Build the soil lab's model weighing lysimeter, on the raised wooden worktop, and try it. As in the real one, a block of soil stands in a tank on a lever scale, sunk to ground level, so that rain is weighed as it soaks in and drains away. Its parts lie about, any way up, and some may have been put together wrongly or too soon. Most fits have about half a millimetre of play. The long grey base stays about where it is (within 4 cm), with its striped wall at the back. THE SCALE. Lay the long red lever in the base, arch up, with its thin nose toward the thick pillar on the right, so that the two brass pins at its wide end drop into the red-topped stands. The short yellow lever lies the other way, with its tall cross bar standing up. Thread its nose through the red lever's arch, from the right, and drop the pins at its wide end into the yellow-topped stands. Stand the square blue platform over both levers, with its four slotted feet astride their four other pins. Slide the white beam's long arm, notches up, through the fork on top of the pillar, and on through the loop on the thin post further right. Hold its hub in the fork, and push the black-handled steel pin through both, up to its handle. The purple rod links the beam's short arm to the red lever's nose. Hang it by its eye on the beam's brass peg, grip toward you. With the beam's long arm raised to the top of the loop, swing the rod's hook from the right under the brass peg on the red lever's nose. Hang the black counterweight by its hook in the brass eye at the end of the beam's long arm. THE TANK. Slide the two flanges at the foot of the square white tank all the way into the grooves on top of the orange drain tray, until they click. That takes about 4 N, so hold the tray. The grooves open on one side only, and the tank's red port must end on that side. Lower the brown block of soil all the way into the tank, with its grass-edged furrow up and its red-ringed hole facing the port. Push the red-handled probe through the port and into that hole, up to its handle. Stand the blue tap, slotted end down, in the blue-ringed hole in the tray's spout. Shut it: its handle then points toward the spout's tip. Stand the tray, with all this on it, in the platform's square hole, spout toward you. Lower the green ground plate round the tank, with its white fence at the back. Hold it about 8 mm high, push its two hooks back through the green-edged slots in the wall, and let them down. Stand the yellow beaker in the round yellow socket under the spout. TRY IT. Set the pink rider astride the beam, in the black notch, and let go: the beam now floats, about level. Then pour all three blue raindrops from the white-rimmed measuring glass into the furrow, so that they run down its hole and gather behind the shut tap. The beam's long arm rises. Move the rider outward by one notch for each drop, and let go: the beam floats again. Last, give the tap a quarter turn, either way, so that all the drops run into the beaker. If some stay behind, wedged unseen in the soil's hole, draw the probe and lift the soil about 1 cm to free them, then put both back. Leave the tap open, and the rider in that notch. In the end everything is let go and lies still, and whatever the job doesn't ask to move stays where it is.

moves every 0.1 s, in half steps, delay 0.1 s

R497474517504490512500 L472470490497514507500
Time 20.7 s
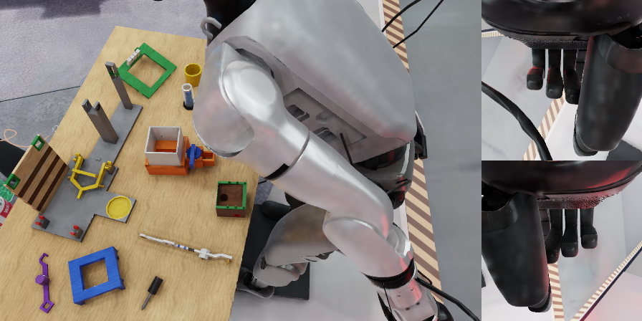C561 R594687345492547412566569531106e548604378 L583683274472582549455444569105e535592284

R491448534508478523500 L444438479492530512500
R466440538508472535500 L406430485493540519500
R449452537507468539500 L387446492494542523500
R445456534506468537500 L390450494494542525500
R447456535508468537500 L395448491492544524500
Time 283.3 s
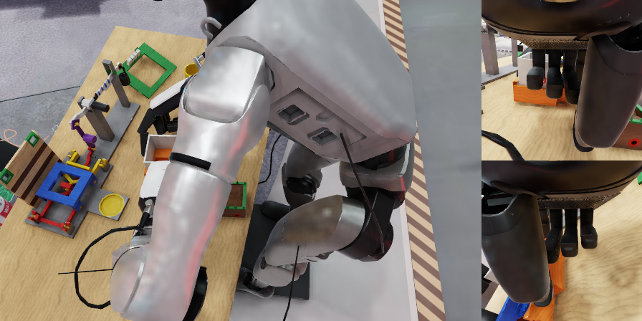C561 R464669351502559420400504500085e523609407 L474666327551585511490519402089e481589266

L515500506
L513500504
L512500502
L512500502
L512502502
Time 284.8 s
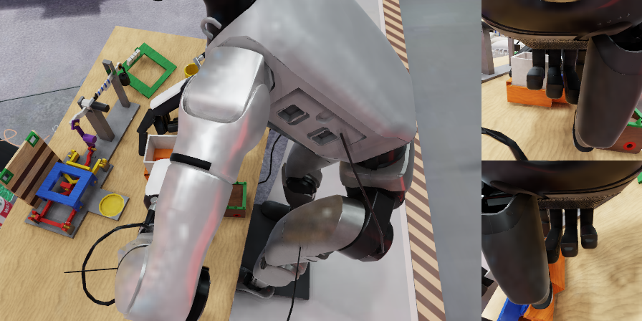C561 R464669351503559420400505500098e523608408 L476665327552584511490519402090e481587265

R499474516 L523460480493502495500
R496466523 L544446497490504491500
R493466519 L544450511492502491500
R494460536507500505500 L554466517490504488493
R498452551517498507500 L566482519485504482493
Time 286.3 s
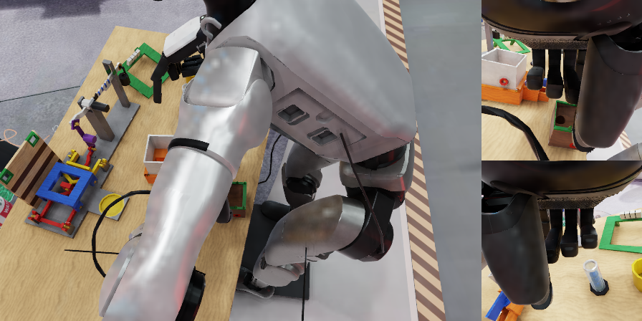C561 R474652380503586449400498491092e526575419 L490657325562578497486507401088e481578263

R505484556533486517488
R517490564537486514488
R517494556530490511495
R517500556533488513489
R523506567536486512488
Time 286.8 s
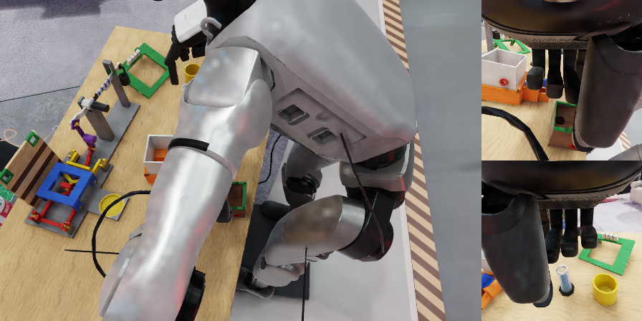C561 R477649390499595468402492481073e534568415 L490657325562578497487507401088e481578263

R524508561532490509495
R527514562534490509490e522494484
R532518568538488508489
R532520560531492505500
R538524557531490505492
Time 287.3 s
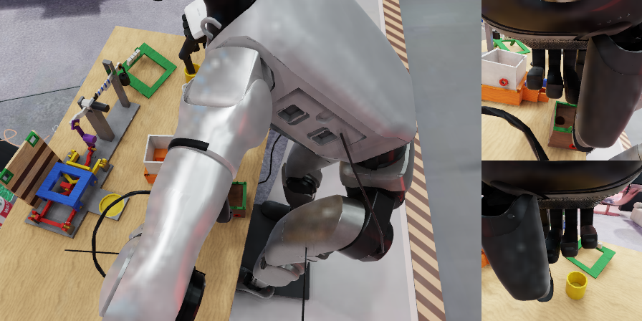C561 R483651401495599491405492470056e538567413 L490657325562578497487507401088e481578263

R543530564536490506491
R540528560533492505500
R546532557531490503500
R550534557531488503500
R555536560531490503500
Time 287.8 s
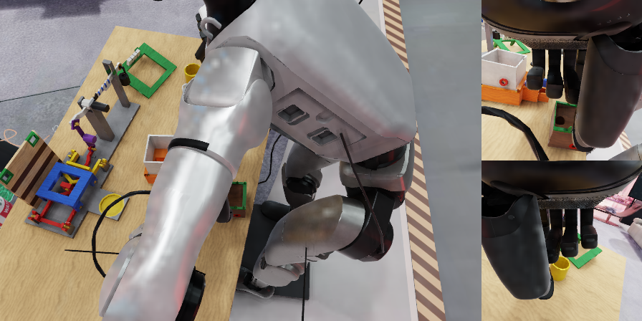C561 R489656411489599511408493462047e541570411 L490657325562578497487507401088e481578263

R553534550528490499500
R549530540522492498500
R542524534518494499500
R539520530516496497500
R535516527514496498500
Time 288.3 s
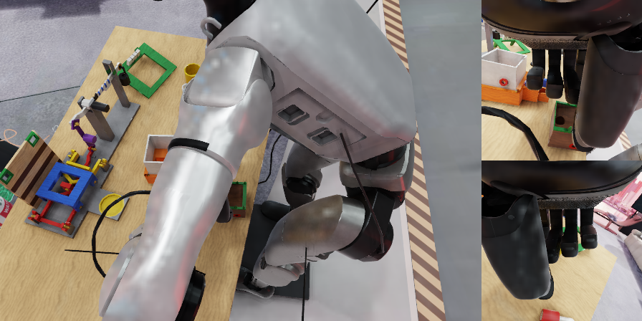C561 R496661418485596524410497456047e543576409 L490657325562578497487507401088e481578263

R530514523512496496500
R528512522510498496500
R526510520510498496500
R526510520510498498500
R526510520510498498500
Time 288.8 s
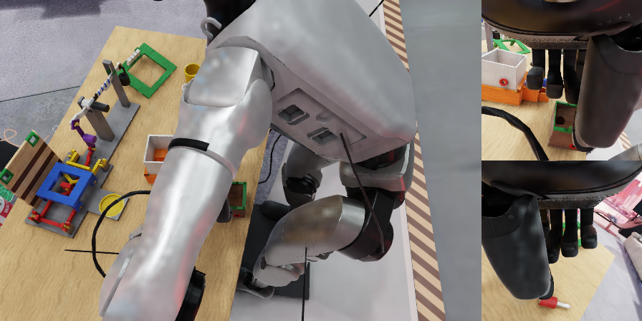C561 R499663420484595528411499454047e544578408 L490657325562578497487507401088e481578263

R523508516508498497500
R520504513
R516502510
R516502510
R516502510
R516502510
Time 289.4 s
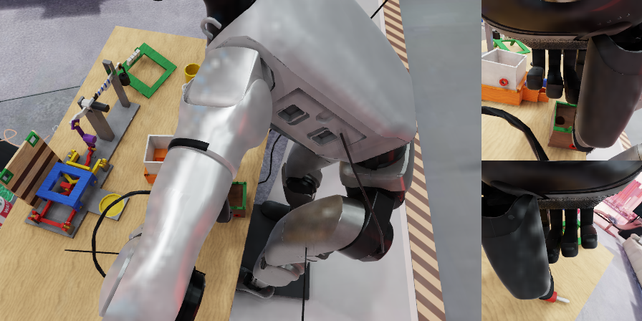C561 R500664421484594530411500454047e545579407 L490657325562578497487507401088e481578263

R513500508
R509500505
R505500503
hold
hold
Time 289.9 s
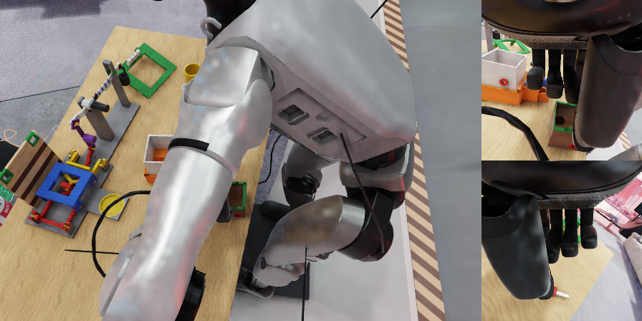C561 R501664422484594531412501453045e544580408 L490657325562578497487507401088e481578263

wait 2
R503504518499500504492 L500504502
R506508536497502507492 L498510502
R507514539497502505500 L498514500
R507518531 L495518497
R503524520 L497524494
R500526514 L497528496
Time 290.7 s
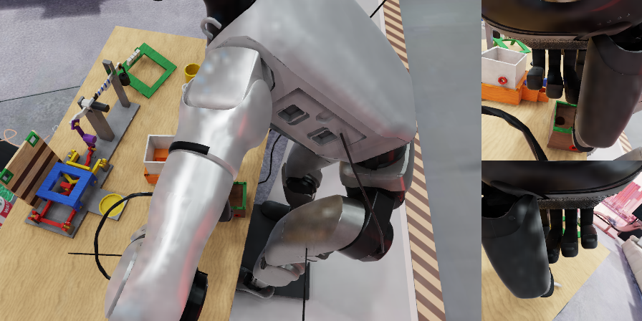C561 R501667428481593530412498453039e543584408 L491659326563577499488508401088e482580263

R500522510 L497526494
R501518508 L497524492
R501516506 L497522492
R499516506 L497522494
R499514504 L497518496
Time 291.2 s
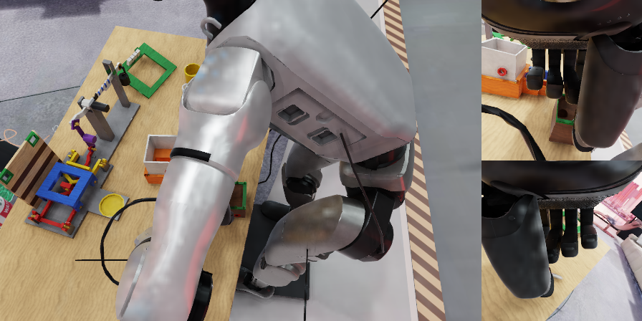C561 R501671430482594530412498453039e541588409 L491664326563578498487508401088e482584264

R498514502 L497518496
R499514504 L497518496
R498510502 L495514497
R502506502 L495508497
R502504500498502500464 L495504497500502502460
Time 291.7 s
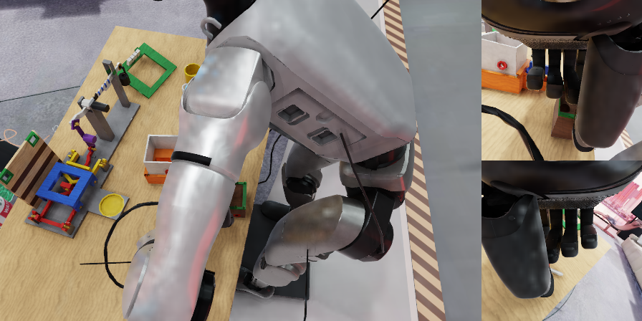C561 R500672430481594530412497453038e540591409 L490666326563578498487507401088e483586264

R502504500498502500464 L498504498500502502460
R502504500500502500493 L498504498500502502460
R500502500500500500493 L498504498498502502460
R498502498500500500493 L498504498498500502460
L496504501498500502460
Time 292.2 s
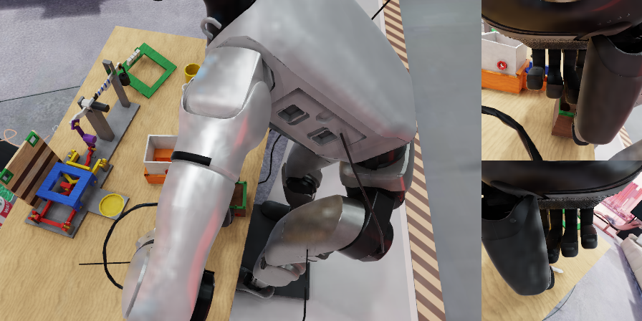C561 R501673430481594530411497454013e540591408 L491666326563578498487508401057e482587264

L498504500
L498504500
L498502500
L498502500
L498502500
L498504498
L498504498
L496502499
R500478500 L498480500
R500454498 L498456500
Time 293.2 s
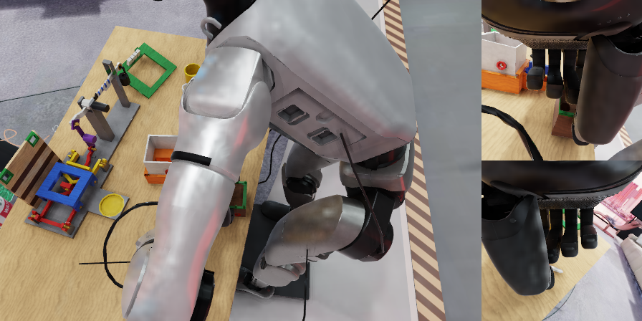C561 R501673430482594530412498453013e541588409 L490666325562578496486507401057e482584264

R475426470 L484420515504496497490
R440410443499502508493 L471394535511494494490
R435432450500502512493 L465396546511492494490
R447460474500502512493 L468408550509494494490
R471486499502502510493 L466416550509494494490
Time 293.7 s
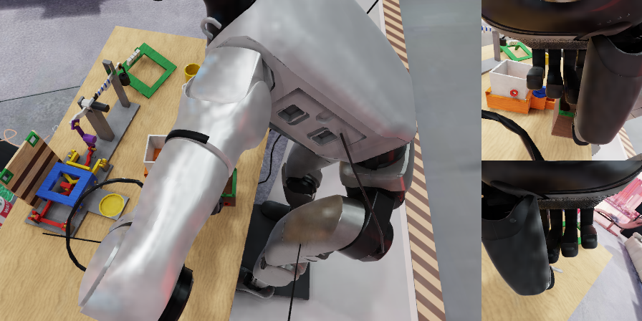C561 R497660422483594529412499453013e543576409 L484649328563578499489508401057e479572264

R488492502 L477444534508496497490
R492494503 L471450535504496497490
R496494503 L462450543500498500490
R496494503 L447440549500498502490
R496496503 L465454536
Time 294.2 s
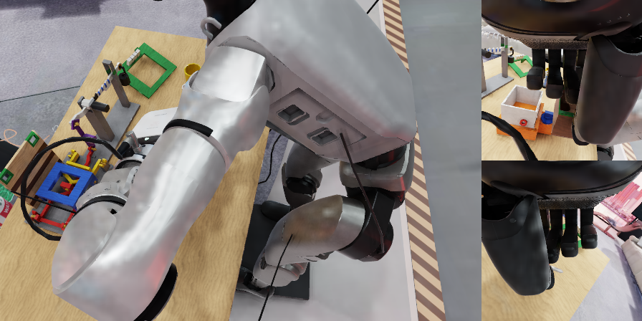C561 R496660423482594530412497453013e543576409 L475637336563578500491508401057e476570265

L459466535500498502490
L441478536497498505490
L422476543499498506490
L438482527
L444492517
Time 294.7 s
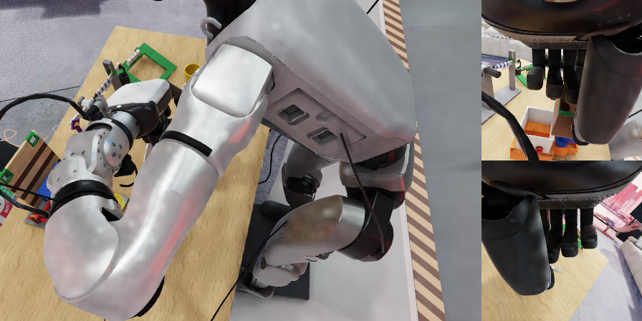C561 R496659423481594530411497454013e543576409 L466634343562579498490506401057e472577267

L448498515502500500490
L446498519
L453498512
L461494511504500501490
L471494511
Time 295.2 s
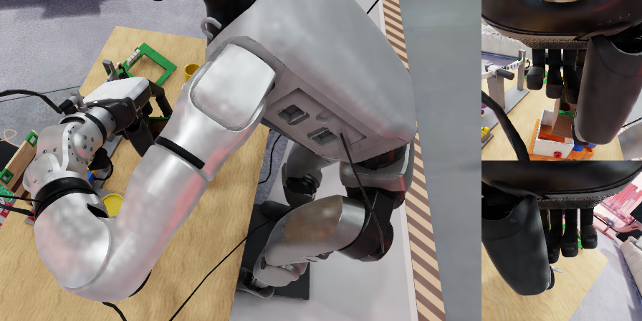C561 R496659423481594530411497454013e543576409 L458637344563578496488504401057e468584271

L477496510506498501490
L479498510507498503490
L477500510505498505490
L476500512507498505490
L478498512507498505490e497518509
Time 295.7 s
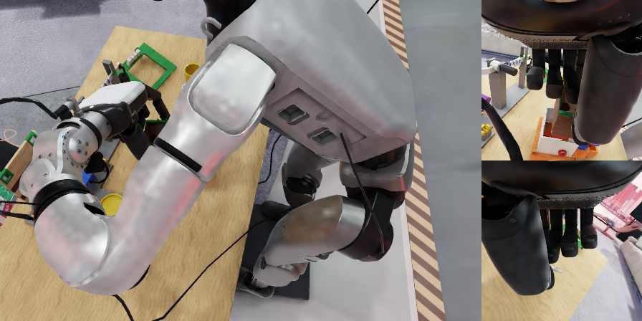C561 R496659423481594530411497454013e543576409 L457640345564577496488505401057e467586273

L478492512507498505490
L477484510505498505490
L477482508505498505490
L481482509507498505490
L482480513507498505490
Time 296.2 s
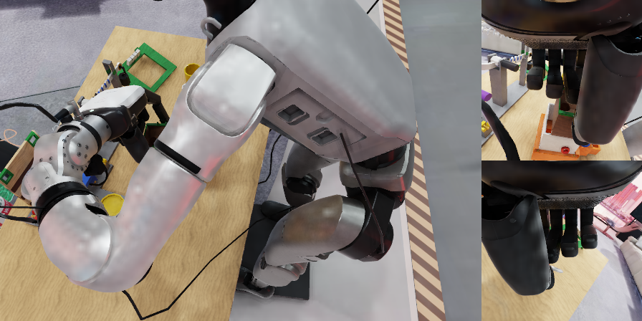C561 R496659423481594530411497454013e543576409 L457642345564577496488505401057e467588273

L482478513507496505490
L486482511507498503490
L493486507
L497492505
L498496502
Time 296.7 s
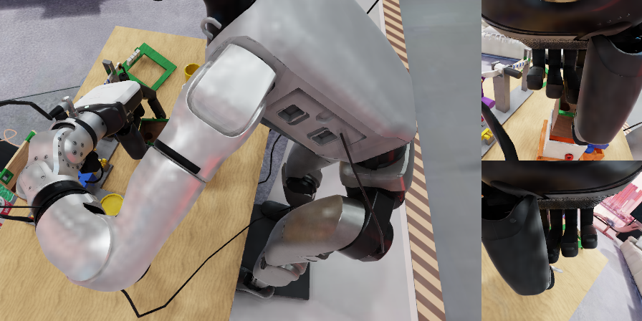C561 R496659423481594530411497454013e543576409 L455639346563578498488507401057e467588274

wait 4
L502504500
L504510501
L506514501498500500490
L506518499
L504514497
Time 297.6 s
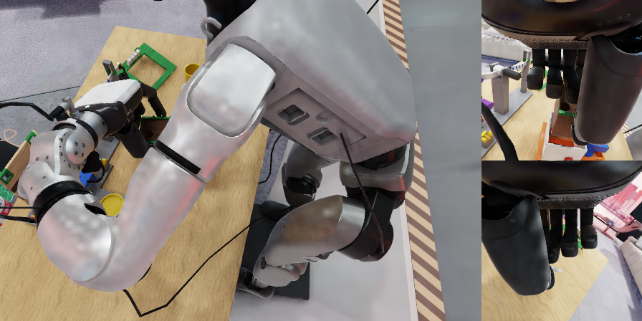C561 R496659423481594530411497454013e543576409 L455640346563578499489508401057e467589274

L506510499
L506508499
L506508499
L506506497
L506506497
L504506497
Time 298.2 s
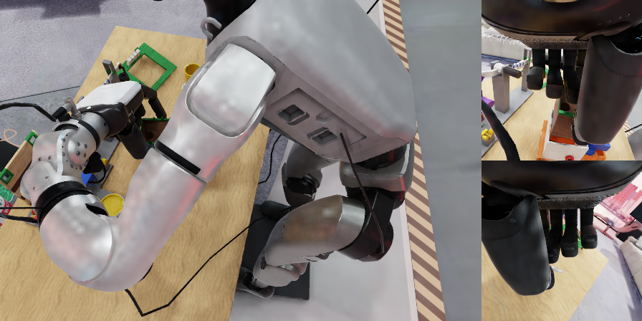C561 R496659423481594530411497454013e543576409 L455641346562578499489508401057e467589274

L502504498
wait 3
L500504498498500498490
L500506498497500496490
L500508498
L498506498
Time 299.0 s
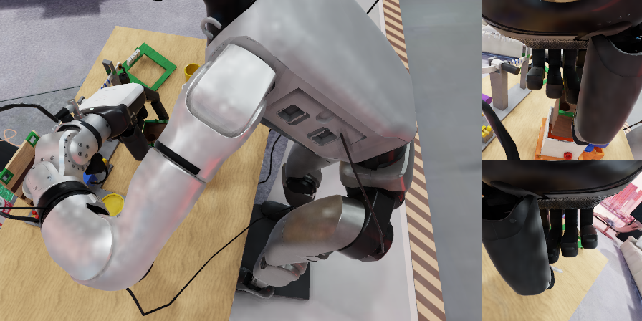C561 R496659423481594530411497454013e543576409 L456642346563577497489506401057e467590274

L498504500
L498506500
L498508500
L498510498
L500514498
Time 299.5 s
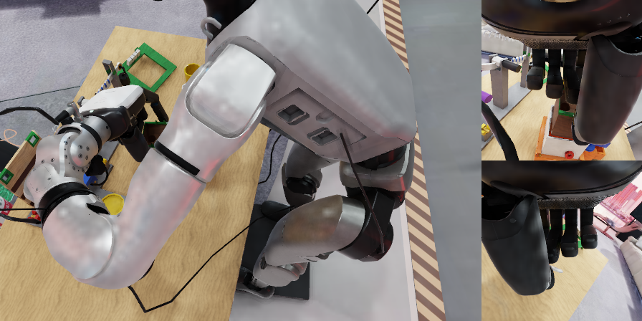C561 R496659423481594530411497454013e543576409 L456644346563577498489506401057e467591275

L500516498
L500516500
L500518498
L502514500
L502514498
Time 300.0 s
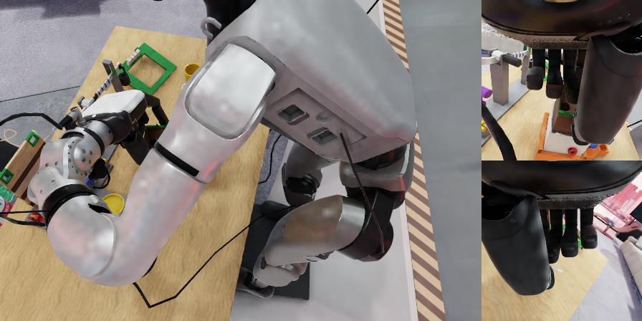C561 R496659423481594530411497454013e543576409 L456647346563577498489506401057e467592276

L500514498
L500512498
L500514500
L502514500
L502512500
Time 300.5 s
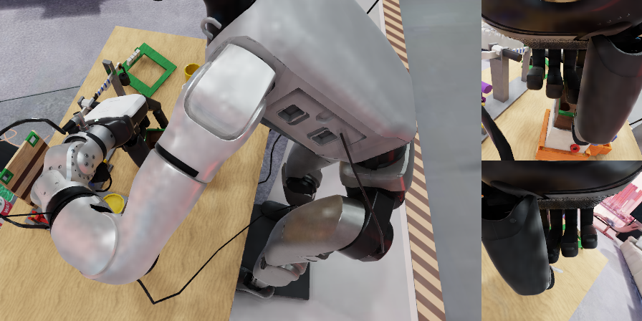C561 R496659423481594530411497454013e543576409 L456650346563577498489506401057e467594276

L502506498
hold
hold
hold
L500500500500500500535
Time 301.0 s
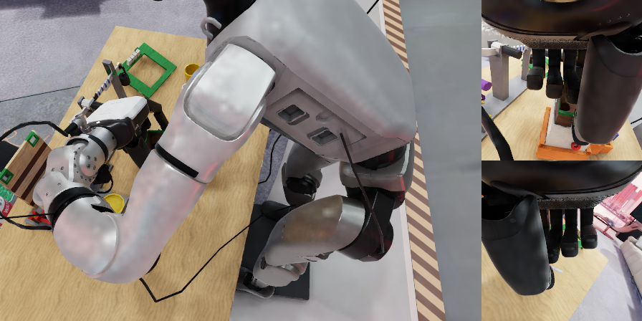C561 R496659423481594530411497454014e543575409 L456650346563577498489506401057e467594276

L500500500500500500535
R495490470487506492493 L502490500500500500525
R490480443475514486493 L502478500500500500507
R489482445476514490493 L502478502500500500505
R480484439472514490493 L512462514506496499505
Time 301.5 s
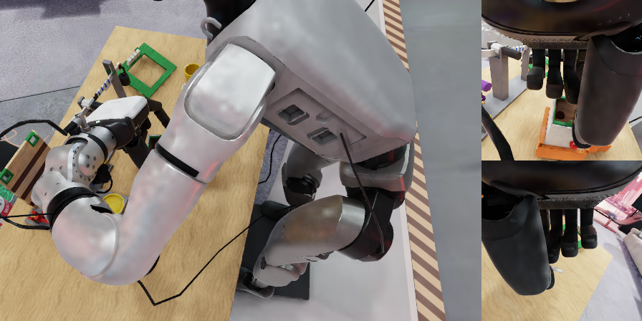C561 R495657417488597522409498459014e542571410 L456649346563577497488506401077e468593275

R485488434469516487493 L520450521512494500500
R491490418463518482493 L540452534522490500500
R488492417463520484493 L555462548531488501500
R491496437472514488493 L543474541525488504500
R495498434471514487493 L539488540526488510486
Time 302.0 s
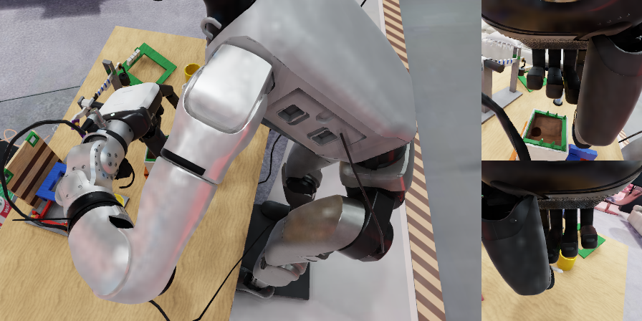C561 R493656404500600501404500471014e540568411 L466641351565575512496519402078e475593270

R498502425467516483493 L548500543532484509486
R499506411461518482493 L559518547536482508478
R501510409456520481493 L557524547536484510485
R505508434469512487493 L535518531524492510495
R508508438471512487493 L543532525522494509490
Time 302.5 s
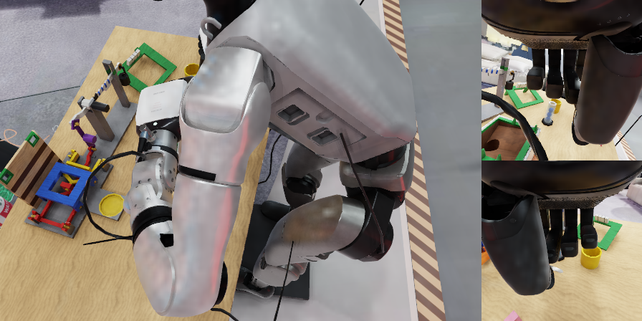C561 R492658391509597477402505483014e540571412 L475643359558572538507543410054e487600269

R510512436469514487493 L549548526523492506489
R506510440472512488493 L551546524521492503500
R511512445474510488493 L549552516517496503500
R515514455478510487493 L547548516516498501500
R511512456478510487493 L550550520516498499500
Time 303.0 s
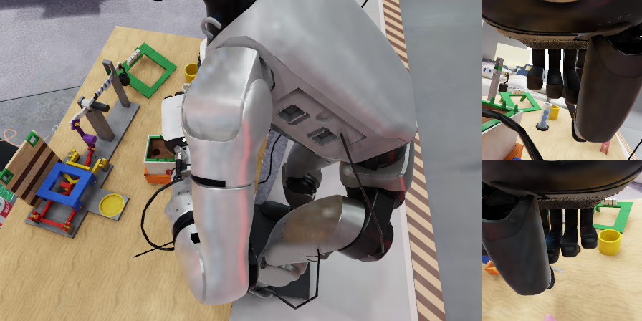C561 R492661382512591461401510492014e540576412 L481651364551566555512558419043e494607274

R512510460480506489493 L549544512512502500500
R511506468483504493493 L542534511508502501500
R511508470483504493493 L537520504504504499500
R511510470483506493493 L531508503
R507508468485506494493 L527500504502506498500
